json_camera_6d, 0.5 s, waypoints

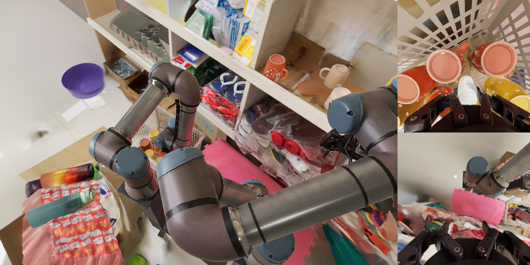R 420 86 725, -1 57 82, -88 -40 27, 88. L -187 136 1643, -16 61 77, 44 75 -50, 50. Camera 1723, 0 -57 -82
{"right": {"position": [0.420, 0.086, 0.725], "rotation": [-0.480, 0.722, -0.498, -0.877, -0.399, 0.268], "gripper": 0.088}, "left": {"position": [-0.187, 0.136, 1.643], "rotation": [0.885, -0.260, 0.386, 0.438, 0.747, -0.501], "gripper": 0.050}}

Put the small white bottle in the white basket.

{"right": {"position": [0.420, 0.086, 0.725], "rotation": [-0.480, 0.722, -0.498, -0.877, -0.399, 0.268], "gripper": 0.088}, "left": {"position": [-0.188, 0.139, 1.646], "rotation": [0.885, -0.257, 0.388, 0.437, 0.746, -0.503], "gripper": 0.010}}
